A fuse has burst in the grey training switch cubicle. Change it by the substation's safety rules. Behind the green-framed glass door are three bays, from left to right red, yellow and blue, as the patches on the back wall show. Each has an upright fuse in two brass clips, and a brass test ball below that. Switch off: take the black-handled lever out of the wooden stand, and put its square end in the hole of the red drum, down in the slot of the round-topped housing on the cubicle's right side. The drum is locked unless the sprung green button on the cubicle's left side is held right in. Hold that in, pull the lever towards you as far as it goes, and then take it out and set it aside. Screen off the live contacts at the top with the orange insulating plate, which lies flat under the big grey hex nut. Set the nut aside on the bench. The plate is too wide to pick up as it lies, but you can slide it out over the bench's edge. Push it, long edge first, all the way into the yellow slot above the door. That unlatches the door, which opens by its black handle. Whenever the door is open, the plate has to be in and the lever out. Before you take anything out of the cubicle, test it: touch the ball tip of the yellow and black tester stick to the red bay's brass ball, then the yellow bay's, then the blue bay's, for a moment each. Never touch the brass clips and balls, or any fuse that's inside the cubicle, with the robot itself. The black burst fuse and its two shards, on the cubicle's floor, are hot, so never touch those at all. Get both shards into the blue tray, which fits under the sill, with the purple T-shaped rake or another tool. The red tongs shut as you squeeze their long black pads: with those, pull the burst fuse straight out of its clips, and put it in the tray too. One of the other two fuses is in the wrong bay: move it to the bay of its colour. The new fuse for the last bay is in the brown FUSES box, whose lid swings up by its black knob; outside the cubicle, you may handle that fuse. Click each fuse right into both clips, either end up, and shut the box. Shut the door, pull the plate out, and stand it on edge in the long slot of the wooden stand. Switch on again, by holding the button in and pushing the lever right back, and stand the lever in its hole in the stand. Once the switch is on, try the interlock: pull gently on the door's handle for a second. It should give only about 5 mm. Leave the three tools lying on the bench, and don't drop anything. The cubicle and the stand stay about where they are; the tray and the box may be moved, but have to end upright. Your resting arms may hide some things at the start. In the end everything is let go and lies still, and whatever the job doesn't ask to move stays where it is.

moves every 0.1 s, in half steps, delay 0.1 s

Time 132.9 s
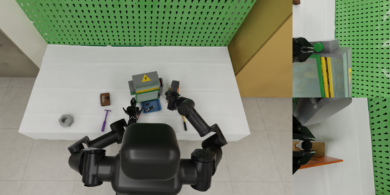C565 R552779395514569571598499482020e598741289 L480770374500517599600500500000e406752276

R505408485527490500490
R508404464541480501490
R510398451552474501490
R513402440554474497490e577474394
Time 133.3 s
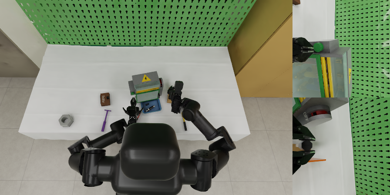C565 R553758391505550587600503492020e607738281 L480770374500517599600500500000e406752276

R510402440554472497490e566464397
R508408440554472500490
R508416440555476499490
R481484439555484502490 L498500518
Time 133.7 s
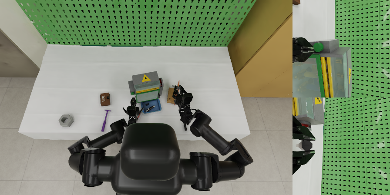C565 R555735380486509599599502514020e618733262 L480770374500517599600500500000e406752276

R455546441554490506490 L492502536
R433604450543494509490 L491498541
R431610462542498511490 L493496534
R440592490529500509490 L496496525
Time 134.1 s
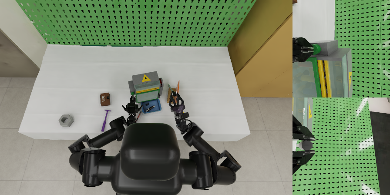C565 R546741369480468593598498520020e608746255 L479770380499517599600500501000e407752278

R450568513519500507490 L499496520
R475524514513500502490e438530524 L499496511
R490508507 L500496506
L501496504
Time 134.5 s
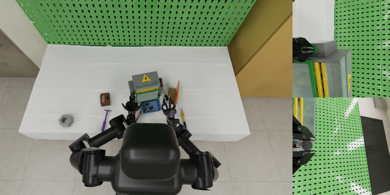C565 R538752370481456588598499520020e589758258 L478770382499517599600500501000e407752279

L503496503
L503496503
hold
hold
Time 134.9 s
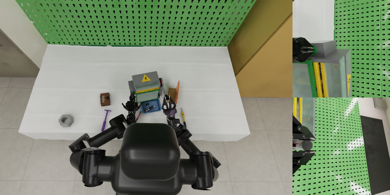C565 R538752370482455588598499520020e589758258 L478770383499517599600500501000e408752279

hold
hold
L500498503
L500498503
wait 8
R498504504497500500490
R495506510493500498490
R495502510
R497500508
R498502510
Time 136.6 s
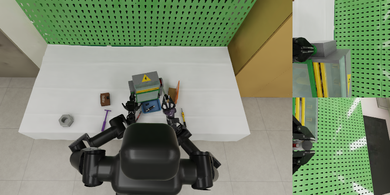C565 R537754371481458589598499520020e589758258 L478770383499517599600500501000e408752279

R498502513
R498502513
R496502514
R497500511
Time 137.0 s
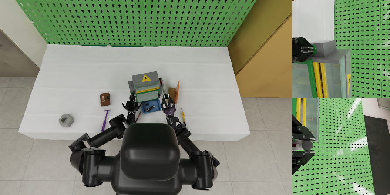C565 R537755374481459589598499520020e588758260 L478770383499517599600500501000e408752279

R497500511
R498500513
R498500510
R498502513
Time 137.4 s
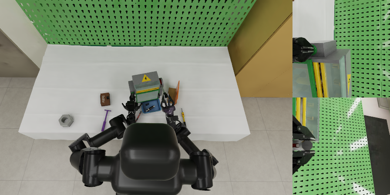C565 R536755376481458589598499520020e586758262 L478770383499517599600500501000e408752279

R496504514
R497504511
R498504510
R498504513
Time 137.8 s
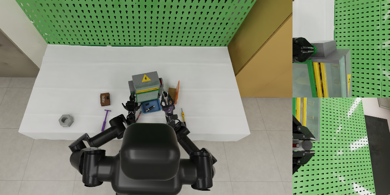C565 R536756378481458589598499520020e585759264 L478770383499517599600500501000e408752279

R498504513
R498502507
hold
hold
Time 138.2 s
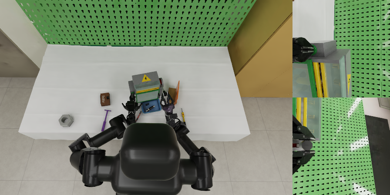C565 R536756380481458589598499520020e584759265 L478770383499517599600500501000e408752279

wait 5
R500488506487500498490
R498476513475500496490
R496460517464500492490
R494454524454500490490
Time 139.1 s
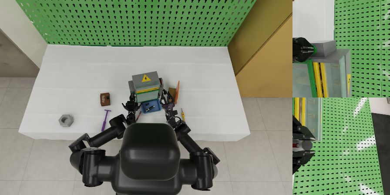C565 R535753382481471594598500520020e590756264 L478770383499517599600500501000e408752279

R493452531451498487490
R491454535451498487490
R491456541451498487490
R490458546452498489490
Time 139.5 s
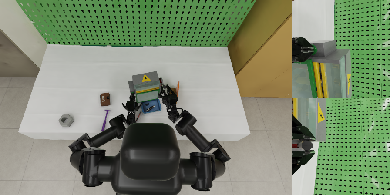C565 R534745389480509598598500520020e600749270 L478770383499517599600500500000e408752279

R489464550452498489490e458474612
R487466555452500489490e436466627
R488472559452500489490
R488478562452498489490
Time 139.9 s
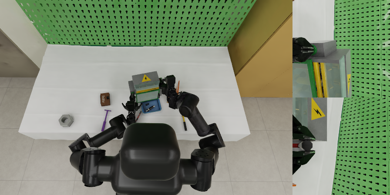C565 R531740399482545587598499520020e592741293 L478770383499517599600500500000e408752279

R487486563451500490490
R487492563451500490490
R489496553457500491490e447370588
R489500545459500491490e457362568
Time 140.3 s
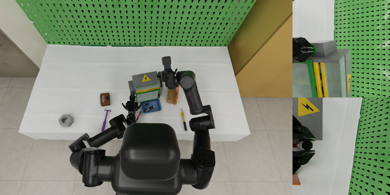C565 R529739410486574566598500521020e577723316 L478770383499517599600500500000e408752279

R492502536468500491490
R494500529475500493490
R496498517488500495490
R500496506
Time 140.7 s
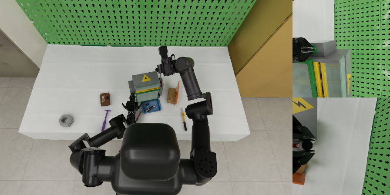C565 R528740417490587548598499522020e568700325 L478770383500517599600500500000e408752279

R500496503
R500496503
R500496503
R500496503
R500496503
R500496503
R500486497507500502490 L504500475
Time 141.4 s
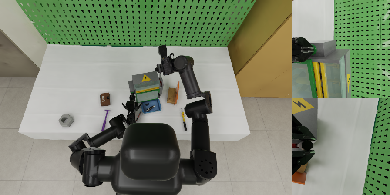C565 R528740417490587548598499522020e567699326 L478770383500517599600500500000e407752279

R503478492514500504490 L510498448
R503464500512500505490 L510506416496506501514
R501464504 L506516398490512501509
R505440512e507438507 L486530389481522503526
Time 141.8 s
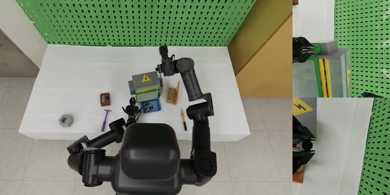C565 R528736416489584553598499522020e570702325 L479769373501517598600500499005e403750275

R510418518e507416507 L474540387476530503520
R566440513511504501490 L468534408479526503525
R610474500517506501490 L474530426481520503515
R604556472514518501490 L487516458490510501509
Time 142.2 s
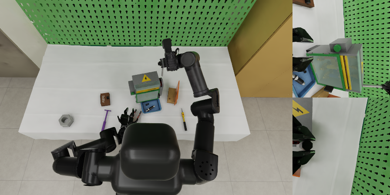C565 R534724418488581557598499521020e575696324 L474775354518531593598500481034e389740267

R559602449511524501490 L497508481
R524638430505522503490e565634428 L503504492
R526636433506526500490e554616419 L503504492
R528632432506526497490 L503504492
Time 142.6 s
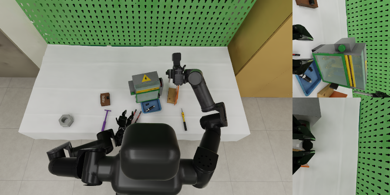C565 R547741410499575566600499503020e591718312 L473776351520533592598500479039e385736266

R524632430506524500490 L503504492
R523624439506522500490 L502502496
R520620444504520499490
R509598465503510500490
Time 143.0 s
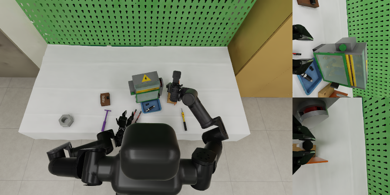C565 R552765399511571569599499485020e597735297 L473776351520534592598500478039e385736265

R503580479
R505538493
R504514496
hold
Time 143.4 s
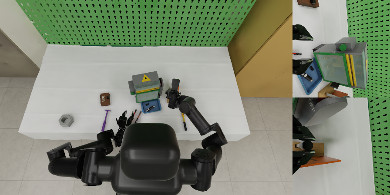C565 R552777395512571569599499483020e597741291 L473776350520534592598500478039e385736265

hold
R503506497500502500490
R502510496
R500514497
R499516499
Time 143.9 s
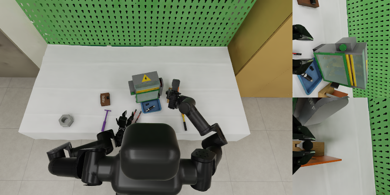C565 R553778395513571569598499482020e597741290 L473776350520534592598500478039e385736265

R499512499
R497512497
R497514500
R496512498
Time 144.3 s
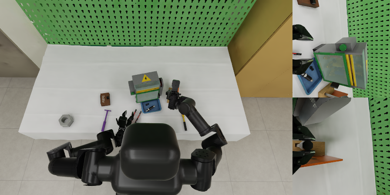C565 R553780395513571569598499482020e597742290 L473776350520534592598500478039e385736265

R497514497
R499516499
R499514499
R499514499
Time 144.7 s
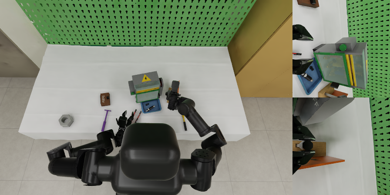C565 R553783395513571569598499482020e596742289 L473776350520534592598500478039e385736265

R500516500
R499514499
R499512499
R499516499
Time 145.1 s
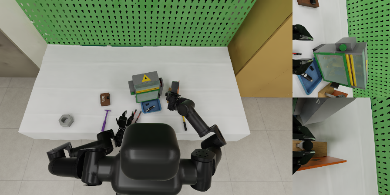C565 R553785395513571569598499482020e596743289 L473776350520534592598500478039e385736265

R499514499
R499508499
hold
hold
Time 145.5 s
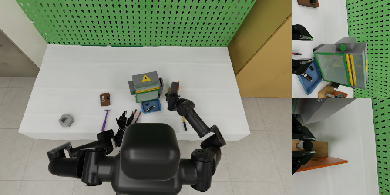C565 R553787395513571569598499482020e596743289 L473776350520534592598500478039e385736265

hold
R499502499499500501514
R500500500499500501509
R500500500500500500506
hold
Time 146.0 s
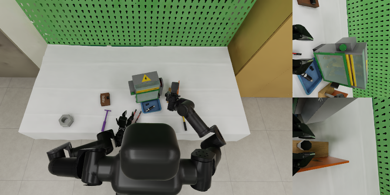C565 R553787395513571569598499482028e596743288 L473776350520534592598500478039e385736265

hold
hold
R494480481
R489460461
R472458447510488499500
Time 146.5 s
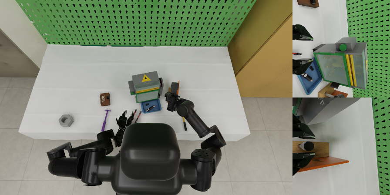C565 R552784392513571569598499482028e597743287 L473776350520534592598500478039e385736265

R455466441521478500500
R435494440530466500508
R424514445534458499508
R427530461530462497507
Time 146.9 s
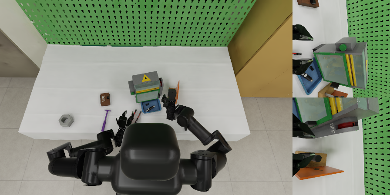C565 R541778383499557582600502501032e602744278 L473776350520534592598500478039e385736265

R433534479526468499500
R458534513516480499500
R475538535506492500500
R487524549503498500493e462518521
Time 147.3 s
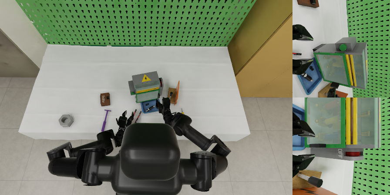C565 R529784381482543588598500520037e602747274 L473776350520534592598500478039e385736265

R489518548501500499493
R497508530501502499495
R499500511
R501498501500500500476
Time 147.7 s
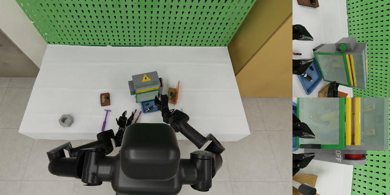C565 R528788388482543589598499520031e596749277 L473776350520534592598500478039e385736265

R501498501500500500476
R501498501500500500485
hold
hold
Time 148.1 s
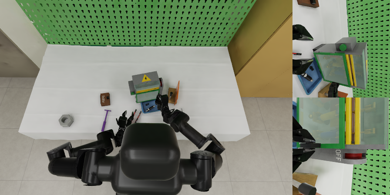C565 R528788388482543589598499520010e596749277 L473776350520534592598500478039e385736265

hold
R499498501500500500504
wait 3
R499498499
R499498496
R500498494500504500500
R500498492
R500498492
R500498492500504500500
R500498494
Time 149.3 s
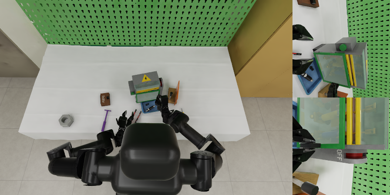C565 R528788387484543589598499518010e596749277 L473776350520534592598500478039e385736265

hold
hold
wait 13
R501498501501498501500
R500498506501496501500
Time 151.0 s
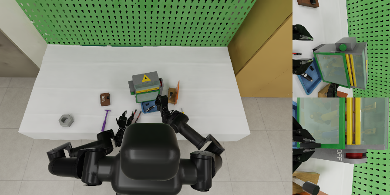C565 R528788387485543589598499517010e596750277 L473776350520534592598500478039e385736265

R500498508500496500500
R501498510500496500500
R500498506
hold
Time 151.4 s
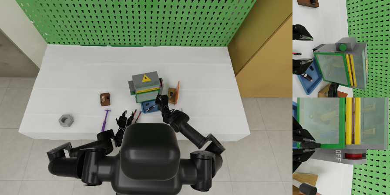C565 R528788388482543589598499520010e596749277 L473776350520534592598500478039e385736265

R501498501500500500530
R501498501500500500530
R501500501500500500522
R500500500500500500506
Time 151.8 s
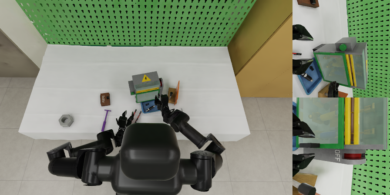C565 R528787388482543589598499521038e597749277 L473776350520534592598500478039e385736265

hold
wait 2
R507484478
R511468455
R517452429
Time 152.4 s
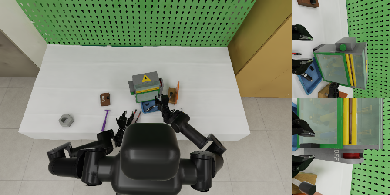C565 R528785386482542589598499520039e599748276 L473776350520534592598500478039e385736265

R519444413
R515450424
R510462440
R506482468
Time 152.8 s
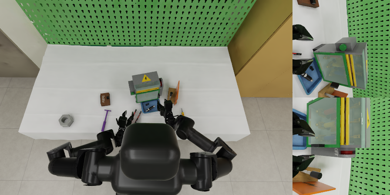C565 R532774371482542589598499520039e608743269 L473776350520534592598500478039e385736265

R502496487
R503502497
hold
hold
